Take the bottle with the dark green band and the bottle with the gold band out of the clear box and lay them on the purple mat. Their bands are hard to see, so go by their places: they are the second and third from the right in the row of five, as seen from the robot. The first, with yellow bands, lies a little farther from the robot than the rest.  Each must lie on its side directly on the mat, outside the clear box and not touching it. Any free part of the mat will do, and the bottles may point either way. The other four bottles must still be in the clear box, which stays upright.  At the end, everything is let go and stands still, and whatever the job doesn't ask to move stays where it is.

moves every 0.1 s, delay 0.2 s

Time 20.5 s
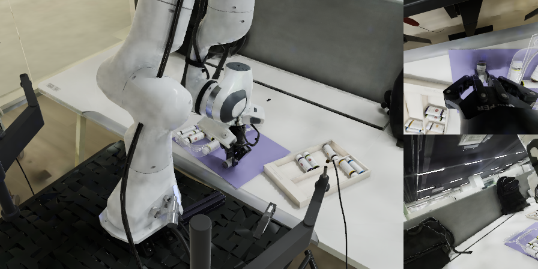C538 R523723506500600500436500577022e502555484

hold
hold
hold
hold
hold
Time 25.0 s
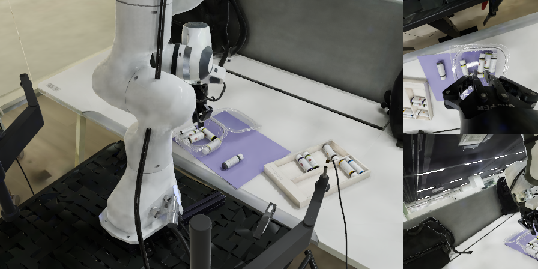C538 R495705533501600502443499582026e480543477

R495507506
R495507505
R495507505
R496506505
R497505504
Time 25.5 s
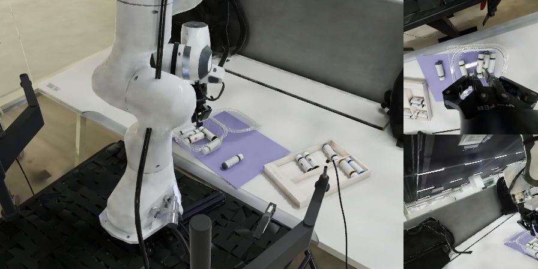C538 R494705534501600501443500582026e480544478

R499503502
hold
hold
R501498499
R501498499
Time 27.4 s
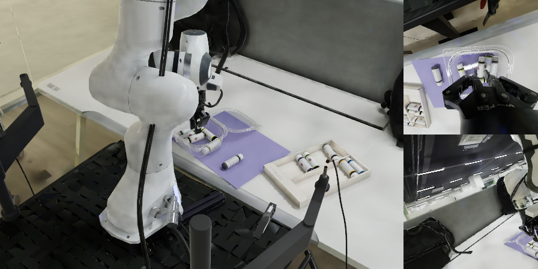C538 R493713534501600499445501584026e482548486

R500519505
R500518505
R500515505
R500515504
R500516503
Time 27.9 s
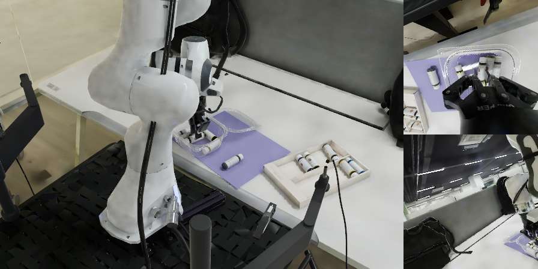C538 R494718534500600499445501584026e483552491

R500514502
R500515501
R501517499
R501518498
R501518498
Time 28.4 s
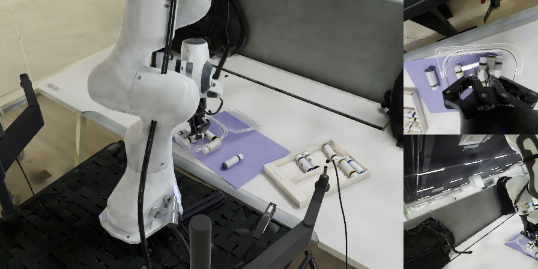C538 R494719535501600499445501584026e483553493

R501517497
R501517496
R501517496
R501517495
R501516495
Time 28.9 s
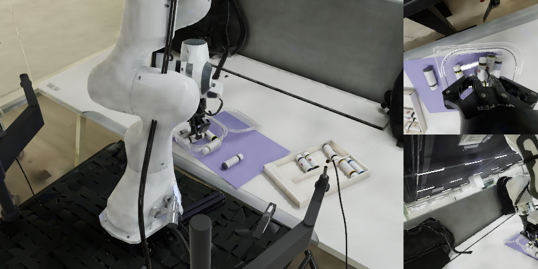C538 R494719535501600501445500584026e483554494

R500516496
R500513498
R499507502
R499501504
R500497504
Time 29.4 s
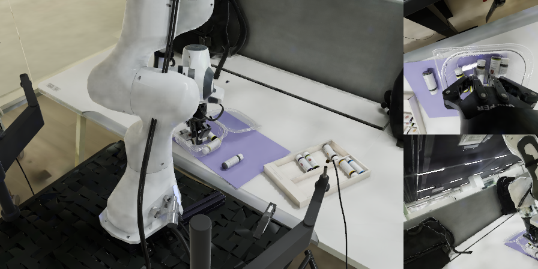C538 R494724533500600499445501584026e485556497

R500496504
R500496504
R500497504
R500497502
R499497501
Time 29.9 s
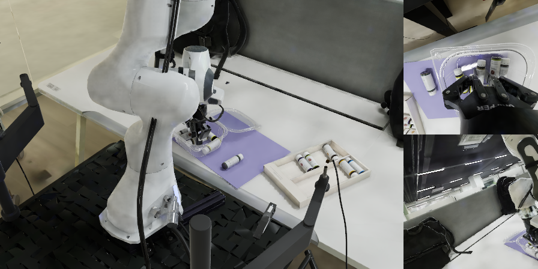C538 R494724534500600500445500584026e485557498

R498498499
R498498499
R498498499
R499498499
R499498499
R499498499
R500498499
R500498499
R500498499
R500498499500500500474
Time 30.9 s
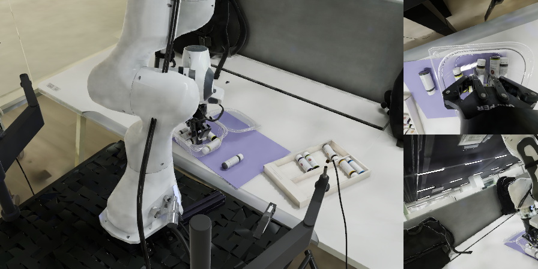C538 R494724534500600500445500584026e485557498

R500498499500500500474
R500498499500500500476
R500498498500500500478
R501499498500500500478
R501499498500500500478
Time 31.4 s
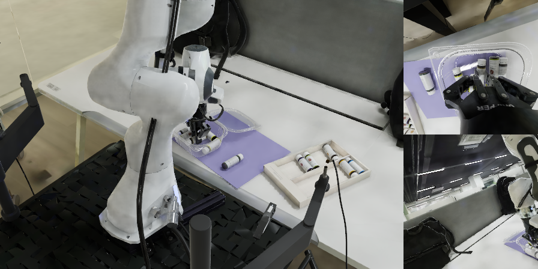C538 R494724535500600500445500584022e485557498

R501500499
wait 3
R499497497498499500490
R498493493496499501490
R498484493496499501490
R500476494
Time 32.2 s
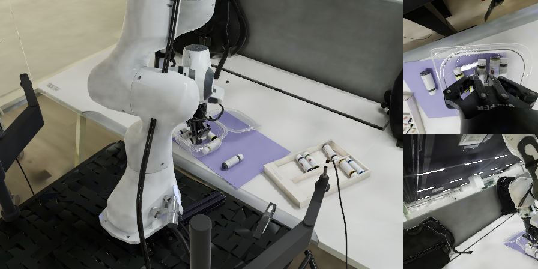C538 R494723534500600500446500584022e485556497

R503464494
R504455493
R506452494500499499490
R508452496502499498490
R506466496
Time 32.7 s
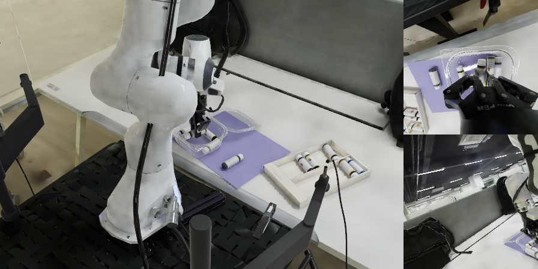C538 R493716533498600498446501584022e485550489

R502480495
R499491495
R498498496
R498500498
hold
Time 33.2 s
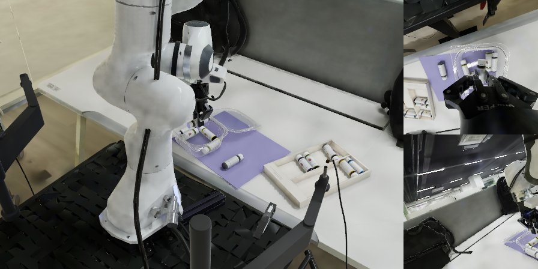C538 R496704533501600501445500584022e480543476

hold
hold
R501499502
R501499503
R501499503
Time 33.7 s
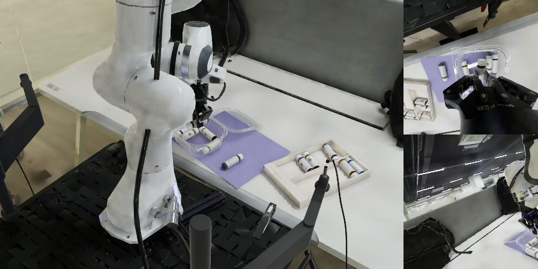C538 R495704532500600500445500583022e479543476

R501500502
hold
hold
hold
hold
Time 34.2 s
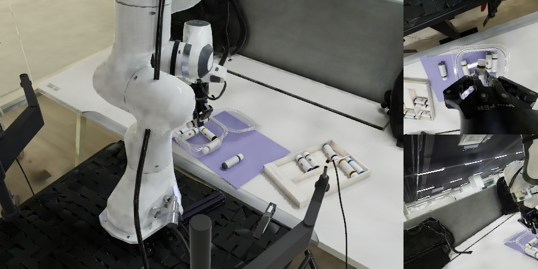C538 R495704533500600500445500583022e479543476

R511501498
R523501496
R537501493
R546501491
R549502491
R548503491
R547505492
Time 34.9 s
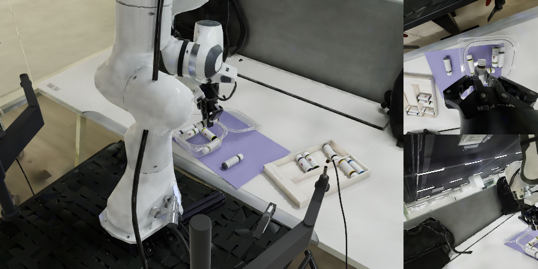C538 R505703531501600500445500583022e482543475

R547506492
R534507495
R534508495
R537508495
R543508493
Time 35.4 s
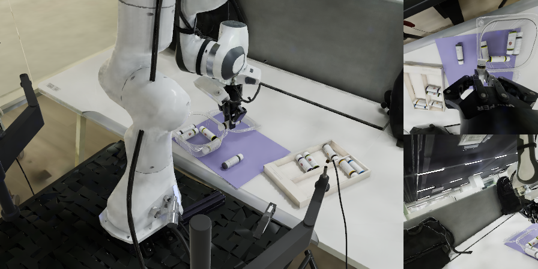C538 R522702527501600500445500584022e487543473

R534508495
R534515494
R534523495
R529524496
R523533497
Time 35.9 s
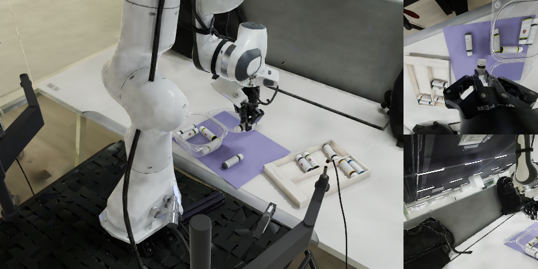C538 R535703524501600500445500584022e493545473

R516539499
R511539501
R508538502
R506535503
R504530503
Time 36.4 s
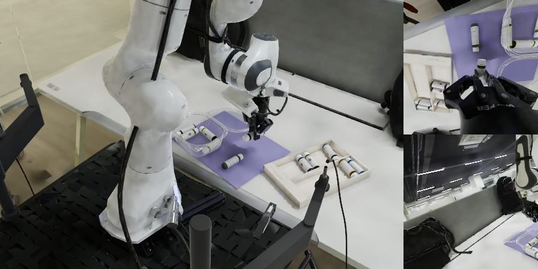C538 R541710523499600499446500584022e500550476

R503526503
R503522503
R503518502
R503517502
R503517502
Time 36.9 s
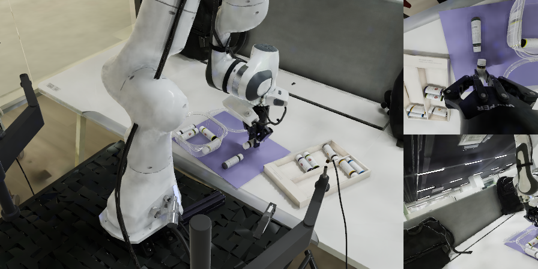C538 R542719523498600499445499584022e506556481

R503518502
R503518501
R503515501
R502512501
R502510501
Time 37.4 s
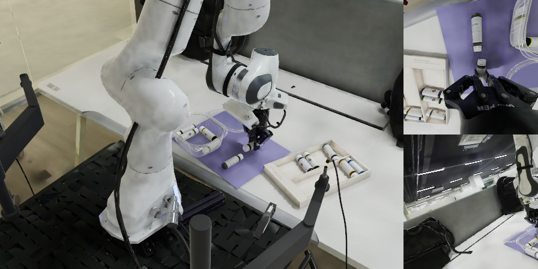C538 R542721523498600500445499584022e508558483

R502509501
R502508501
R501508500
R500506501
R500503501
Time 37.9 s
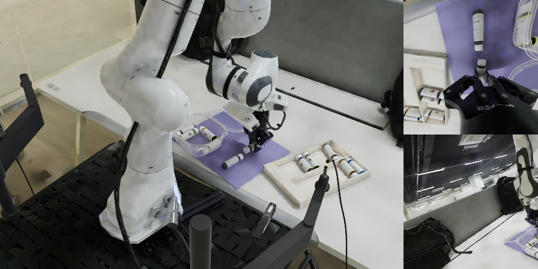C538 R543723523500600500444500583022e509559484

hold
hold
hold
hold
hold
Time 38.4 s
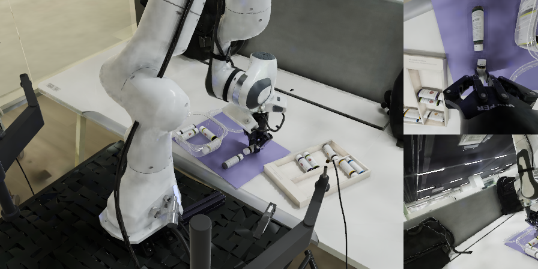C538 R543725523500600500445500583022e509560485

hold
R500499499500500500514
R499499499500500500512
R499499499500500500512
R499499499500500500505
hold
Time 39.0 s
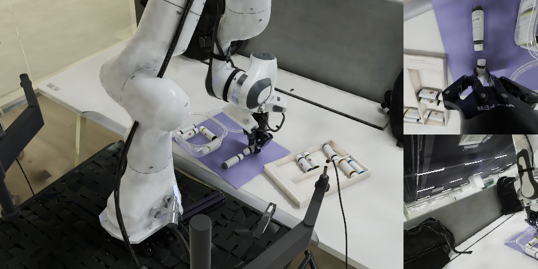C538 R543725523500600500445500583032e509560485

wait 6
R497489496499500501500
R494479494498500503500
R494461494498500503500
R495447495498500503500
R496437495
R496433494
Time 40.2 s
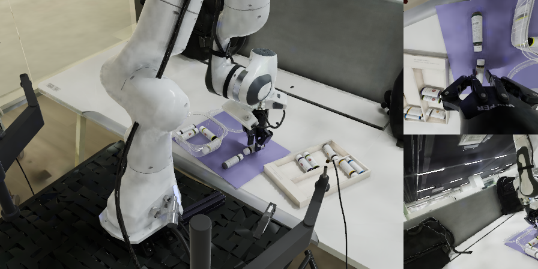C538 R542720523500600499445500583034e506557483

R497440496500499500500
R499450498502499499500
R497468498
R496483496
R495494495500498503500
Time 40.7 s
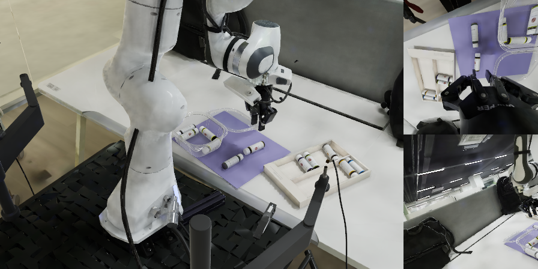C538 R544700524502600500446501584034e495546472

R496498496500498503500
R497499497500498503500
R497498499500499503500
R498498499
R499498500
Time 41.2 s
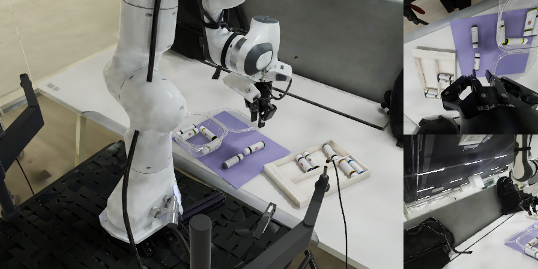C538 R543697523502600501446501584034e491544470

R501498501
R501498501
R501499502
hold
hold
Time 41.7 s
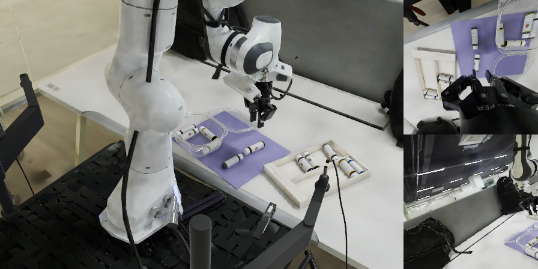C538 R543697523500600500445500584034e491544469

hold
hold
hold
hold
hold
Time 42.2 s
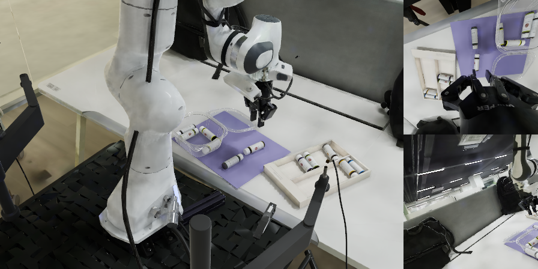C538 R543696523500600501445500584034e491543469

hold
hold
hold
hold
hold
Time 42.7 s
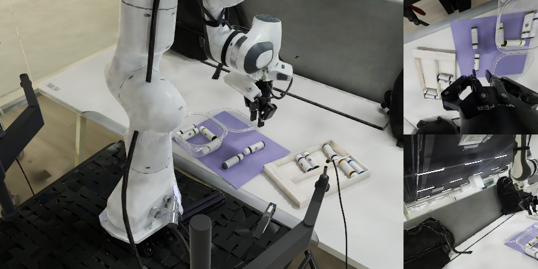C538 R543696523500600501445500584034e491543469

hold
hold
hold
hold
hold
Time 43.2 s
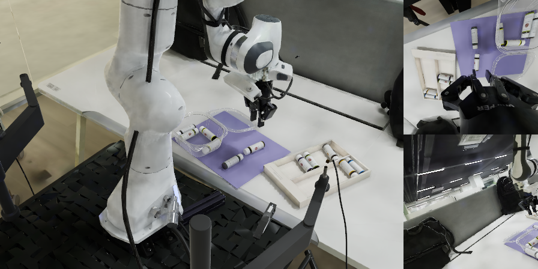C538 R543696523500600501445500584034e491543469

done
